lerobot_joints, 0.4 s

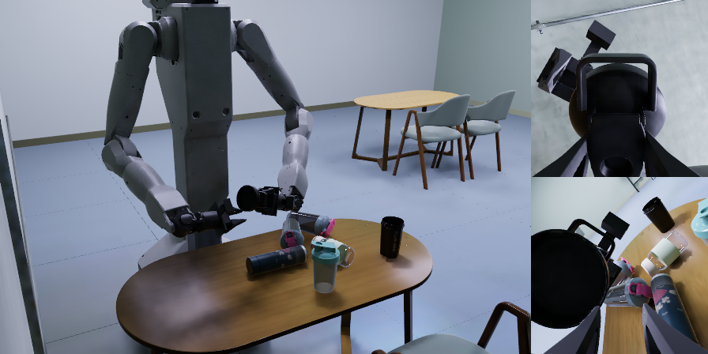R joints -12 -20 21 69 -22 -28 82, 512 -58 260, -10 99 -11, 74 -1 -68, 32. L joints 9 34 -50 -77 97 21 59, 457 19 284, 31 -88 36, -30 27 92, 42. Torso joints -197. Base. Head 0 64. Camera 1844 -676 932, -83 44 -34, 47 88 0
{"right_j1.pos": -12.1, "right_j2.pos": -20.2, "right_j3.pos": 21.0, "right_j4.pos": 68.8, "right_j5.pos": -22.3, "right_j6.pos": -27.8, "right_j7.pos": 82.0, "right_grip.pos": 36, "left_j1.pos": 9.1, "left_j2.pos": 33.6, "left_j3.pos": -50.0, "left_j4.pos": -77.4, "left_j5.pos": 96.5, "left_j6.pos": 21.1, "left_j7.pos": 58.8, "left_grip.pos": 46, "t1.pos": -196.6, "forward.pos": 0.0, "left.pos": 0.0, "turn_left.pos": 0.0, "pan.pos": 0.0, "tilt.pos": 64.5}

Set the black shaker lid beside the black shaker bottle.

{"right_j1.pos": -12.8, "right_j2.pos": -21.8, "right_j3.pos": 23.2, "right_j4.pos": 68.8, "right_j5.pos": -25.0, "right_j6.pos": -27.3, "right_j7.pos": 81.3, "right_grip.pos": 38, "left_j1.pos": 8.4, "left_j2.pos": 34.7, "left_j3.pos": -48.9, "left_j4.pos": -79.0, "left_j5.pos": 96.9, "left_j6.pos": 21.7, "left_j7.pos": 58.1, "left_grip.pos": 0, "t1.pos": -196.6, "forward.pos": 0.0, "left.pos": 0.0, "turn_left.pos": 0.0, "pan.pos": 0.0, "tilt.pos": 64.5}
